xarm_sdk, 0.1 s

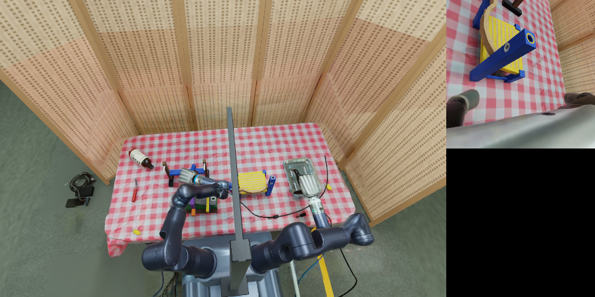R 357 -337 209, 54 64 -55, 74 -5 67, 96, tips -15 68 141, -24 151 148, -30 76 98, -43 78 82, -58 81 72. L 506 180 115, 72 -21 -66, 28 96 0, 18, tips -4 93 114, 16 109 145, 17 78 90, 32 83 76, 51 85 69. Camera -151 23 1282, 56 -2 -83, -7 -100 -2
right.set_servo_cartesian([356.5, -336.8, 209.4, 129.3, -29.9, 117.6])
right.set_gripper_position(850)
right.move_thumb(-14.6, 67.8, 140.9)
right.move_index(-23.6, 151.1, 148.4)
right.move_middle(-29.7, 76.4, 97.7)
right.move_ring(-42.9, 78.3, 81.6)
right.move_little(-58.4, 81.2, 72.1)
left.set_servo_cartesian([506.0, 180.4, 114.8, -179.9, 48.6, 163.9])
left.set_gripper_position(158)
left.move_thumb(-3.5, 92.8, 113.5)
left.move_index(15.5, 109.2, 145.3)
left.move_middle(16.8, 78.3, 90.4)
left.move_ring(31.8, 83.4, 75.8)
left.move_little(50.5, 85.5, 68.5)

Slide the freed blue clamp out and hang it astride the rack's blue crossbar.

left.set_servo_cartesian([506.1, 181.4, 109.8, -180.0, 48.5, 163.8])
left.set_gripper_position(0)
left.move_thumb(-3.5, 92.8, 113.7)
left.move_index(15.5, 108.6, 145.1)
